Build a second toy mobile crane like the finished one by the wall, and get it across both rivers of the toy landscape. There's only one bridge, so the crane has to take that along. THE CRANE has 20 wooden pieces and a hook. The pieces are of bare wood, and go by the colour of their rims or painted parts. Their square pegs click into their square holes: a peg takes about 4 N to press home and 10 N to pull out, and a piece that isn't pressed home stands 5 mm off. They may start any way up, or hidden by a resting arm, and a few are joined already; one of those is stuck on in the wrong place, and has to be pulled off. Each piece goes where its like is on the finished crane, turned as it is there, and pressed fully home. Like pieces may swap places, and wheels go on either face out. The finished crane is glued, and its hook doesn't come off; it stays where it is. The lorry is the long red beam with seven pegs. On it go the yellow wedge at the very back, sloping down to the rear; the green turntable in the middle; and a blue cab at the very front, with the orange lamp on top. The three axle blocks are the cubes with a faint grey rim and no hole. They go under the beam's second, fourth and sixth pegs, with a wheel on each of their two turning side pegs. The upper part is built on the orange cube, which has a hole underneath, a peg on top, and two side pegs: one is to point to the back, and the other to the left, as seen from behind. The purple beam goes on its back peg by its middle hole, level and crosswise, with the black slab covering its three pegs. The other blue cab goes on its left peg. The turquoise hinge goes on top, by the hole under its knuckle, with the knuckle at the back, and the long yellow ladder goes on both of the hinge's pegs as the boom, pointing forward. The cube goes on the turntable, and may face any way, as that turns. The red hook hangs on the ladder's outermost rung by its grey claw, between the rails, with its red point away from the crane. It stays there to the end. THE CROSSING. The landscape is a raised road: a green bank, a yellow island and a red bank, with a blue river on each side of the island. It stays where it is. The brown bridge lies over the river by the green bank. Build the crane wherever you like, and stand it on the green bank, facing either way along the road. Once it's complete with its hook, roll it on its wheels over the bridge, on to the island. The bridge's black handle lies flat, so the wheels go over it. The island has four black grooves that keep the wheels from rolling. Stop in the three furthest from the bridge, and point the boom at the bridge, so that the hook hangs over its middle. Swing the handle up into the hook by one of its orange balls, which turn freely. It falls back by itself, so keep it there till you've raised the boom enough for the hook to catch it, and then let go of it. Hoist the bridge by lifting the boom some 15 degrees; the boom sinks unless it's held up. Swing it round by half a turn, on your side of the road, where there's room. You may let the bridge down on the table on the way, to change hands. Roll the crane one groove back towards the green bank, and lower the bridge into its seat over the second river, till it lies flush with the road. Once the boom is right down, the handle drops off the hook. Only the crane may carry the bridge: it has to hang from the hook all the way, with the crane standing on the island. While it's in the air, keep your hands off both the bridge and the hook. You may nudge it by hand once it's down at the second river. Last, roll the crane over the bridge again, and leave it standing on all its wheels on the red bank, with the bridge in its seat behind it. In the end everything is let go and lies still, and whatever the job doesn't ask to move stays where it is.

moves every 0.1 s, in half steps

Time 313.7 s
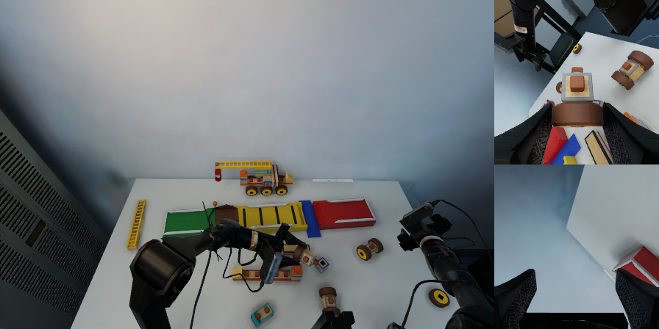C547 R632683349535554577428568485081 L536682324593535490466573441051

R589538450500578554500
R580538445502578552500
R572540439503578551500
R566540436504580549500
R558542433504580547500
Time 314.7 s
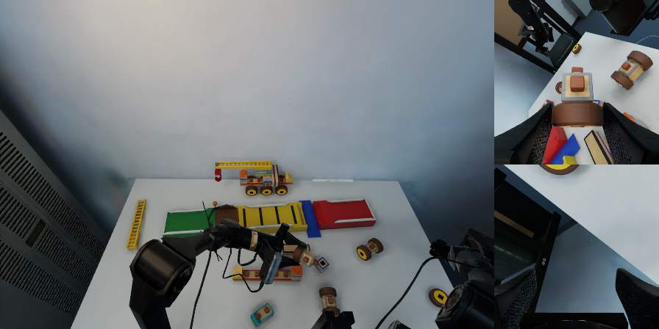C547 R656696325551580531437511577081 L536682324593535490466573441051

R508540429507582544500
R504538431509582542500
R496536434509582542500
R490536436509582542500
R481534442507582544500
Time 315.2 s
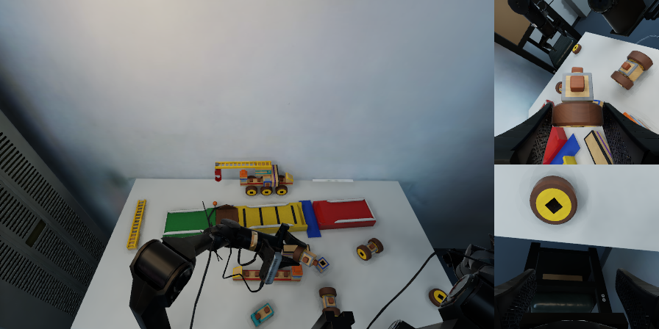C547 R657702313540591513484494598081 L536682324593535490466573441051

R476532445506582542500
R470528451506582542500
R466524455506584542500
R462520462504584544500
R457518466504582544500
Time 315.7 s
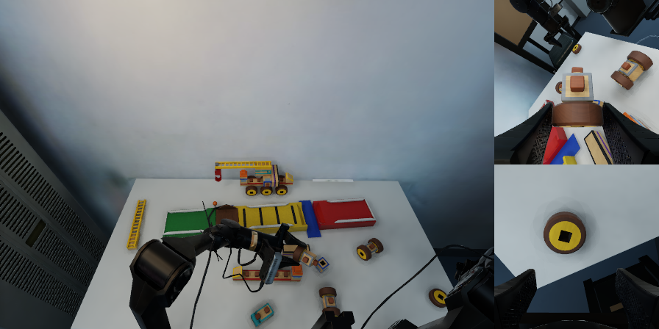C547 R652707304515599502548491587081 L536682324593535490466573441051

R462514473500566537500
R466510480499550530500
R476506487499528518500
R484504490497514511500
R489502492497506508500
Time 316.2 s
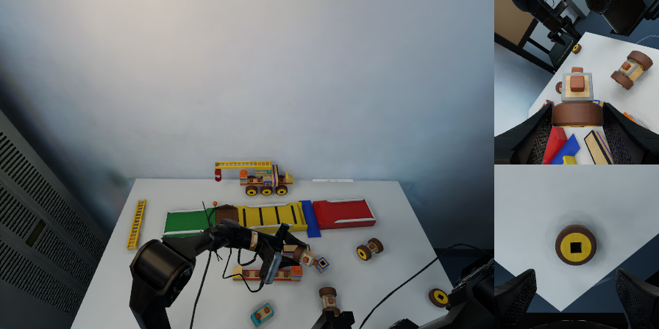C547 R649708302503600501570497571081 L536682324593535490466573441051

R489502492496502507500
R489502492496502507500
R490504493497502506500
R490504493497502506500
R490504493497500506500
R490504493496500504500
R490504493496500504500
R490504493496500504500
R490504493497500506500
R490504493497500506500
R490504493497500506500
R490504493496500504500
R490504493496500504500
R490504493496500504500
R490504493497500506500
R490504493497500506500
R490504493497500506500
R490504493496500504500
R490504493496500504500
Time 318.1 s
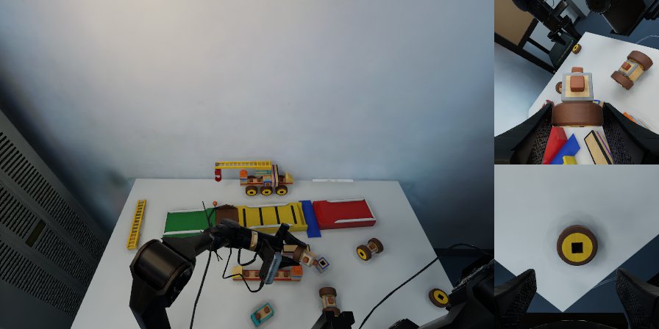C547 R649708302502600501571498571081 L536682324593535490466573441051

R492504494
R493504496
R493504496
R490508499
R487514504
R483526514
R480538520
R484532516
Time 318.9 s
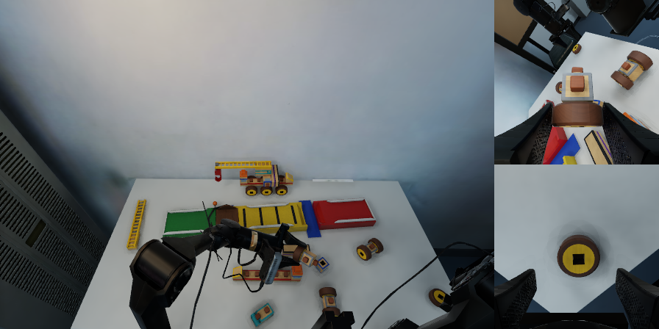C547 R646712304500600500571500570081 L536682324593535490466573441051

R489532511
R490532507
R490530504
R492528503
R494524500
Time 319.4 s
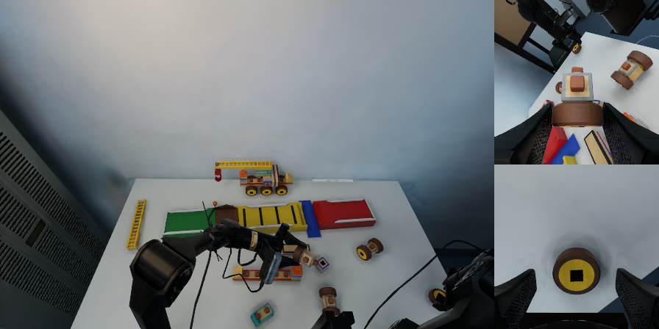C547 R645717306500600500571500570081 L536682324593535490466573441051

R496524499
R494524497
R494518497
R494516497
R494516497
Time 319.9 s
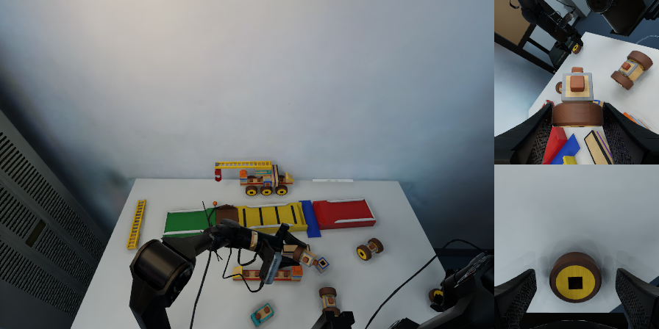C547 R646720306500600500572500570081 L536682324593535490466573441051

R494514497
R493510496
R494506494499500501460
R494506494499500501460
R493506496499498501460
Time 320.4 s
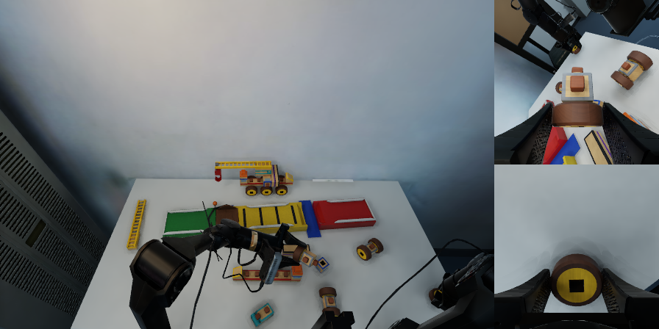C547 R645721306500600500572500570052 L536682324593535490466573441051

R493506496499498501460
R494506497499498501460
R494506497499498501460
R494506497
R494506497
R493506496
R494504497
R494504497
R494506497
R494504497
R494504497
R494504497
R494504497
R494506497
R494504497
R494498497 L482500499494492500490
R494490497 L462500499487480499490
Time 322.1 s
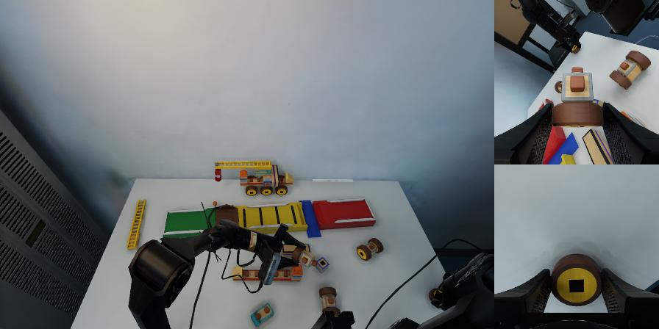C547 R645721306500600500572500570051 L534683323593535491467572439051

R497470497499496499490 L425502496475460497490
R501450501499490496490 L400504496465442496490
R516448516499470482490 L414506499469448494490
R531456528501450467490 L439506504477460497490
R541464544503434458490 L470504507489478500490
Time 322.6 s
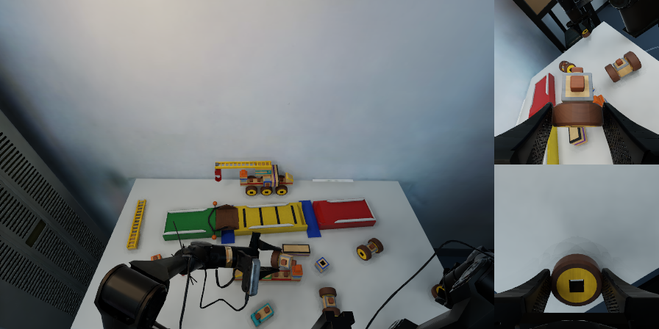C547 R646715308508600500558495581051 L518683321594533511488560421051

R544468555504426450490 L487502510494488500490
R534466565506422449490 L496502510497492500490
R527464572507420450490 L496502510497494500490
R516458581508418452490 L497502508
R506454585508418452490 L497502508
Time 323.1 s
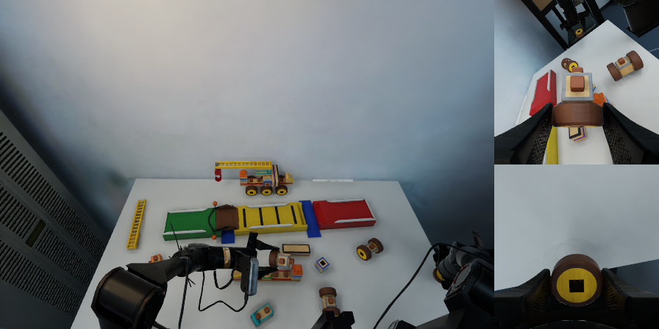C547 R651710322534592517503481598051 L517683321594533513491559420051

R493450589510418453490 L499502507
R482448592511418455490 L499502507
R466446593514418455490 L499502507
R455444593515418456490 L499502507
R439444592515418456490 L500502506
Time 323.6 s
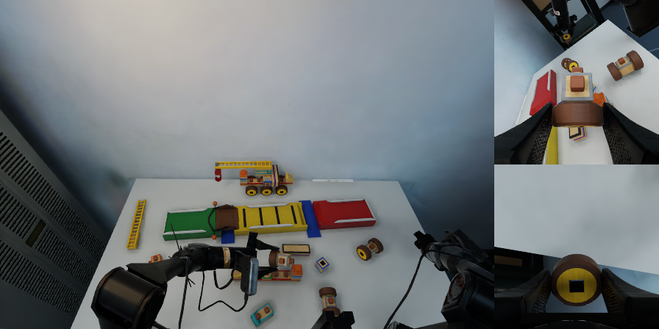C547 R645703339541579545444482581051 L517683321594533513491559420051

R427442591517418458490 L499502504
R411442584518418459490 L499502504
R401442577521418459490 L499502504
R388442567524418459490 L499502504
R381442560525418460490 L499502504
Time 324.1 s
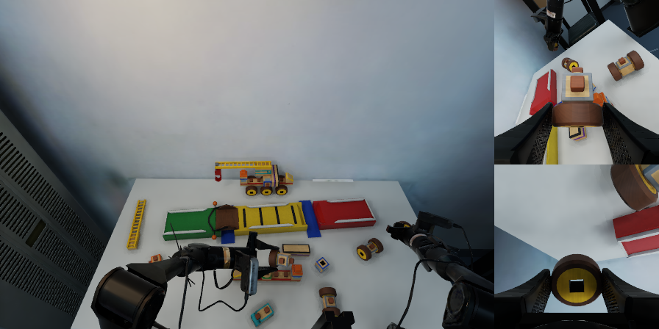C547 R625696354523564573406496533051 L517683322594533513491558419051

R371442547527420465490 L499502504
R361444534527418467490
R352448519528416469490
R346450505530416470490
R343452488531416472490
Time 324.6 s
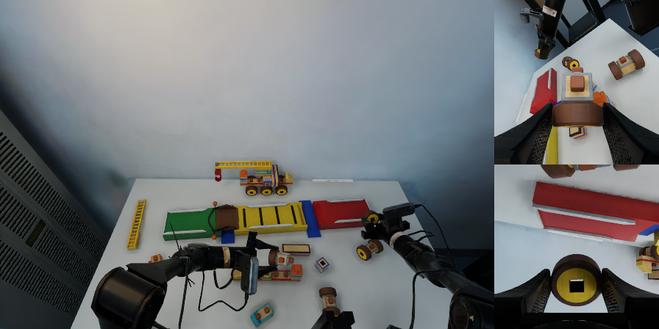C547 R596688359487550586404515477051 L517683322593533514492558419051

R343454474532416473490
R344456455532416476490
R346460440532416479490
R351464423534416483490
R358466410534418486490
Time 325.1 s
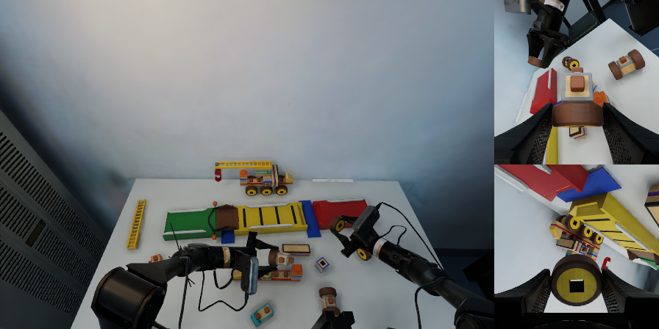C547 R564683348445539574436536433051 L517683322593533514492558419051

R370468396533418490490
R380470386533420493490
R394474374533422496490
R404476367531424497490
R418482396525440500490
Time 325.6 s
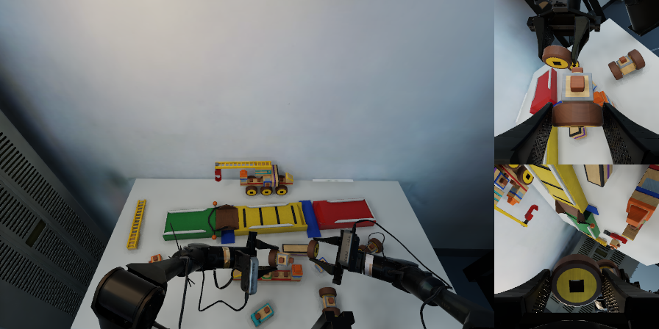C547 R541679324414530541480553418051 L517683322593533514492558419051

R429490427518456501490
R450494468511476503490
R466496494506492503490
R483494509
R492494511
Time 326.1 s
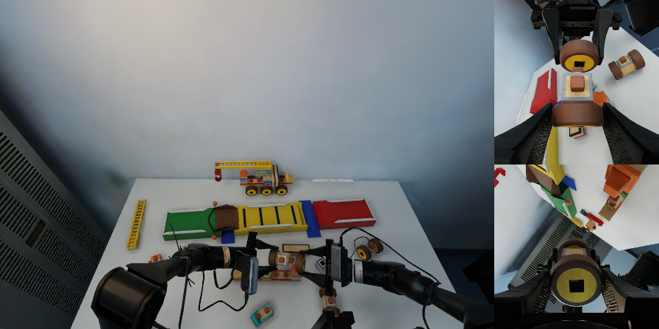C547 R532680317408528527494558419051 L517683322593533514492558419051

R497492511
R499492510
R500492511
R500492511
R499492510
R500492508
R501492510
R501492510
R500492508
R499492507
R499492507
R499492507
R500492508
R500492508
R500492508
R499492507
R499492507
R500494506
R500494506
R500492506
R500492506
R500494506
R499492504
R494492503
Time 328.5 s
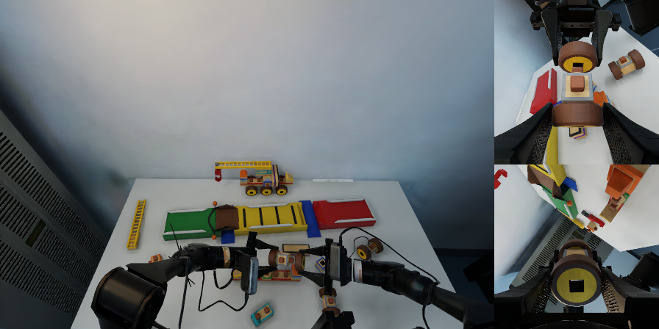C547 R532680317408528528493558419051 L517683322593533514492558419051

R490492501500502500490
R490492504
R493492507
R496490507
R499490507
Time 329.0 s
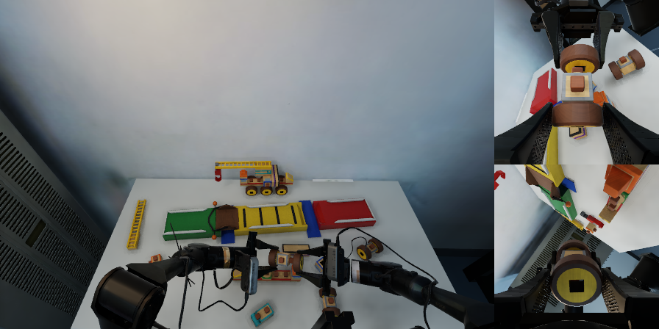C547 R531680317409530529493557418051 L517683322593533514492558419051

R499490507
R500490506
R499490504
R499490504
R499490504
R500490506
R500490506
R499490504
R499492504
R499492504
R499492504
R499492504
R499492504
R500492503
R500494503
R500494503
R500494503
R500494503
R499496501
R500496500
R500496500
R501496501
R500496500
R499496501
R497496500
R497496500
hold
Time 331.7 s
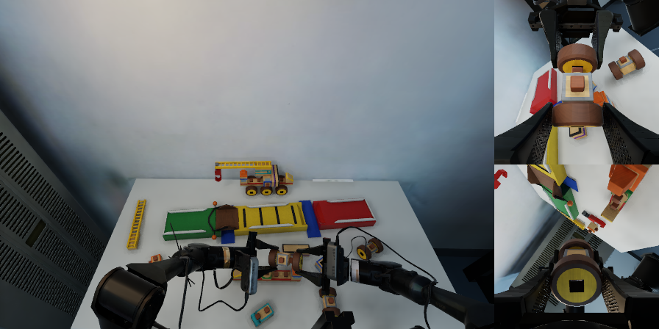C547 R530680317409529529492558419051 L517683322593533514492558419051

R500496503
R500496503
R501496501
R500496500
hold
hold
R500496500
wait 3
